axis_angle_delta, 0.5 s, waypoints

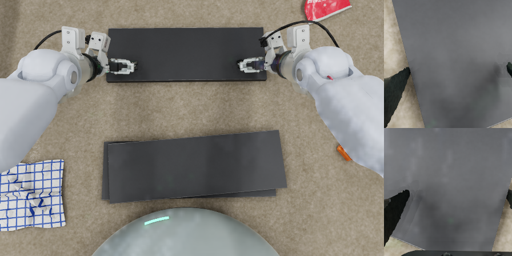R 610 -265 15, 50 25 -83, 21 -96 -16, 101. L 639 134 15, 46 -31 -83, -34 -93 16, 101. Camera 287 -38 732, 17 -3 -99, -9 -100 2

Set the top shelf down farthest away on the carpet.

right position: 0.1 -0.5 0.1; rotation: -0.25 -0.22 0.94 1.4
left position: 0.2 0.4 0.2; rotation: 0.31 -0.18 -0.93 1.9
